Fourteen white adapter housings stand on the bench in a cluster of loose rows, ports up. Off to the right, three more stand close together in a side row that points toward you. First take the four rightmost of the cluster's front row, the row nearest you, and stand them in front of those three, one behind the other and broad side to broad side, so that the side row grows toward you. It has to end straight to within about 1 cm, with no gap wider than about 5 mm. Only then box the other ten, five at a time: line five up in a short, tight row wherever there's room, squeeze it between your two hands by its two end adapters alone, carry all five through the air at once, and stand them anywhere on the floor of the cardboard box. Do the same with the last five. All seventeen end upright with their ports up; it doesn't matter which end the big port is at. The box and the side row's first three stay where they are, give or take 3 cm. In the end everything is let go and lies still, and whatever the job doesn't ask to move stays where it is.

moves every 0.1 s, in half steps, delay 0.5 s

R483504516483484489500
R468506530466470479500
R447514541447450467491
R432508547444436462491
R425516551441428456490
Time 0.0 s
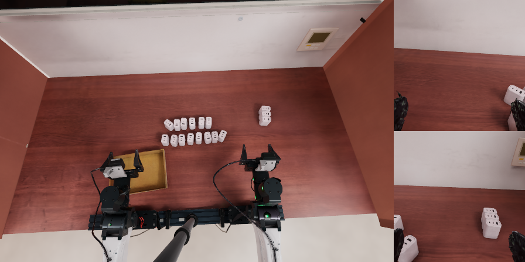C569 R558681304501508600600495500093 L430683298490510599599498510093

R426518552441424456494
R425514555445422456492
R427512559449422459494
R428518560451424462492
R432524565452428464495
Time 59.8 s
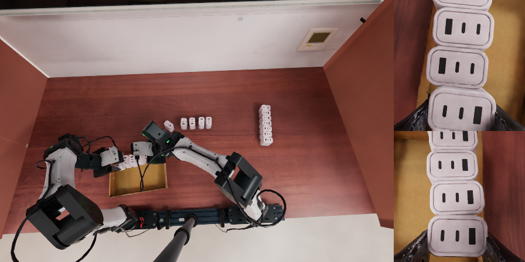C569 R446703298441580494485496599043 L418704289545589510528497404043

R466536466496500514490 L535570493502514486490
R463534472494498514490 L533568490502510486490
R463532472494494514490 L534556487500508487490
R480522474490496507490 L520532492502506490490
R496522480489498501490 L505518497504504495490
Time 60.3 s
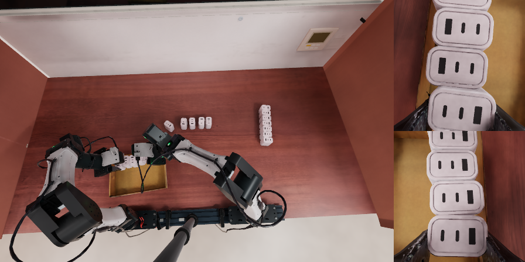C569 R446706297440580497488495599043 L418707290545589509524498403043

R503508485491500500490 L496506505505504497490
R510506488491500500490 L487504505505502502490
R509506491491500500490 L492504502503502501490
R504506491492500502490 L496504500500502500490
R500504491494500501514 L496504497500502500514
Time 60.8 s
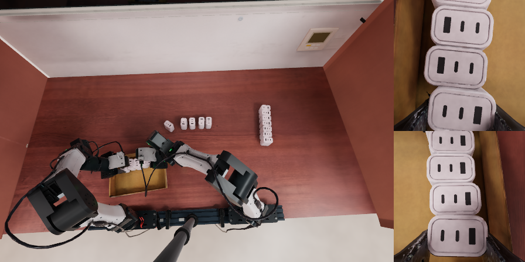C569 R447718296440580498491496600043 L418720290545589508522498402043

R501504493494500501513 L493504499501500502513
R499504494496500500509 L493502499502500504509
R499504494 L492502497
R500502496 L492502497
R500502496 L490502498
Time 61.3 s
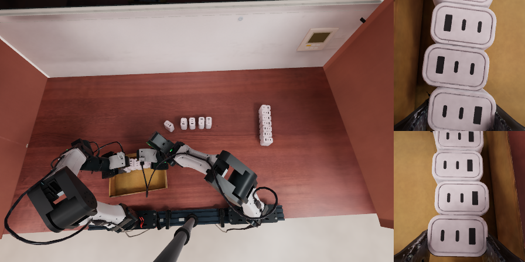C569 R447719295441580496490498599044 L419721290547588508521498402045

R496440500499500507500 L482458505506500508500
R492380506505500513500 L472414510512500510500
R504330520508502516500 L481370524513498511500
R511286542514502522500 L490348541515494512500
R559342569512506519500 L535398563511474508500
R599418586510506511500 L571448584506454503500
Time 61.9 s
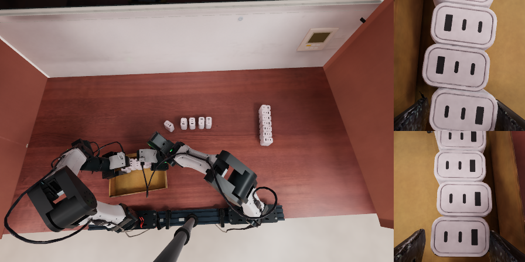C569 R448719294441581494490500599055 L419721289548588508521497402055

R626474594506504503507 L598480596499436494507
R633496586505500502507 L607490588490424485507
R623496592506496503506 L604490595486420482506
R616496597507494505500 L599490602485416485500
R614492601510494506505 L592496603485414488505
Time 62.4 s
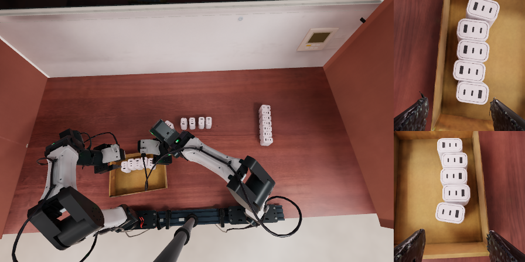C569 R456697299439579496494500600055 L421701296542589516524506403055

R612490606511492508500 L586496608486412491500
R616488604513492507505 L582494608490414494500
R615486607515492508500 L579492612493416495500
R596502592514492506500 L565506602496422497505
R578518579514492506500 L551520593499428498505
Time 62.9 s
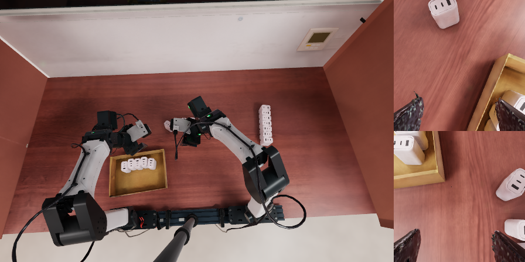C569 R485701320442581498503505600064 L445700318539587532555506416065

R541530544512490505500 L517538554497446504500
R514534518509490504500 L493546522496462505500
R498522505506492503500 L481530512498476505500
R496518500504494503500 L484526504499484507500
R496516497 L487520505501490506500
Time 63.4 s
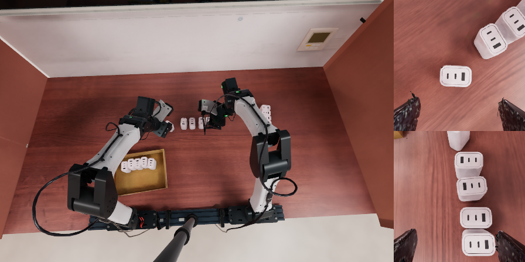C569 R511703341441581500506504600069 L466703337527588539583499445071

R496512497 L488516504501492506500
R496508497 L490510503501494506500
R496506497 L491508505501494506500
R496504497 L491506505501494506500
R496504497 L491506505501494506500
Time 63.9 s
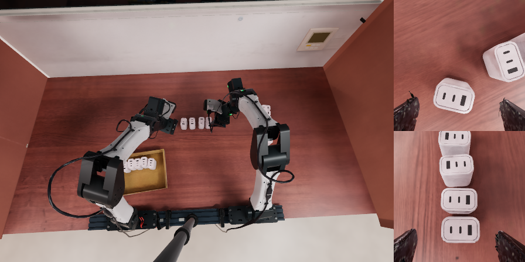C569 R515709345440580501504502600069 L468710341521589541591497459072

R496504497 L491504505501494506500
R498504496 L491504505500494504500
L493504504500496504500
L496502505
L499498503
L501496502
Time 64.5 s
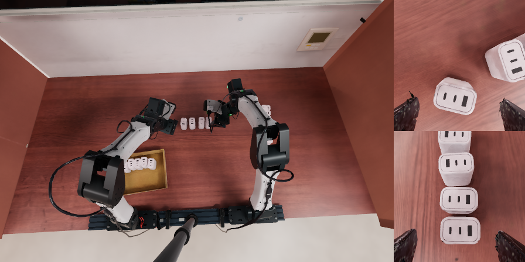C569 R515710345440580501503501600069 L467711341520589541592498460072

L502496504
L502494504
L502496504
L501496502
L502494504
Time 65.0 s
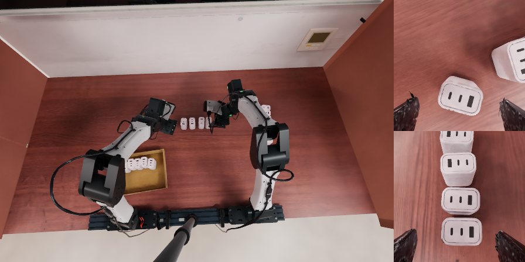C569 R515711344440580500502501600070 L466713341517589541593500462072

L502496504
L502496504
L502496504
L500496504
L499496503
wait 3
R502516504 L496504493
R505534506500502500500 L495506487
R505550504 L495520487
R502558499 L495534487
R501544497 L495550487
R501528497 L494564485
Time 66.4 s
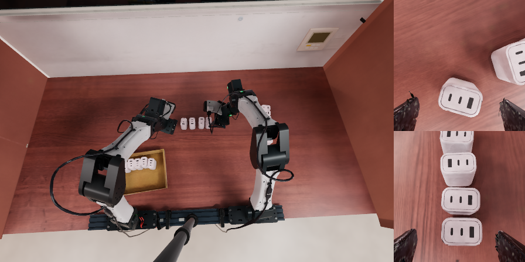C569 R514711345439580501502501600070 L466712341517589542593500462072

R502512499 L493562483494498501500
R500506500 L492550481492498502500
R502506499 L493530483
R500506500 L494522485
R500506500 L494518485
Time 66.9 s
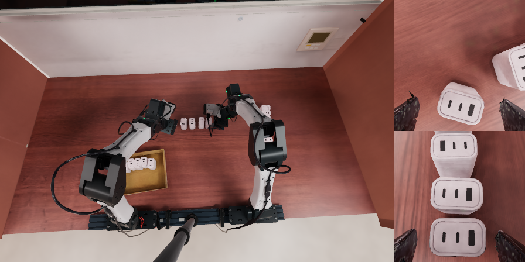C569 R514719345439580501502501600070 L467715343518588545593500462072

R502506499 L494518485
R500504500 L494518485
L494518485
L495514487
L498510492
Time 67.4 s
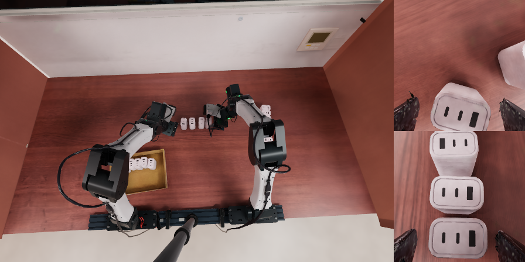C569 R514720345439580501502501600070 L467719342518588543593500462072

R501500502500502500460 L498504496500500500460
R501500502500502500460 L499502498500500500460
R502500499500500500481 L499502498500500500479
R501500497500500500488 L500500500500500500487
R502500499500500500488 L500500500500500500487
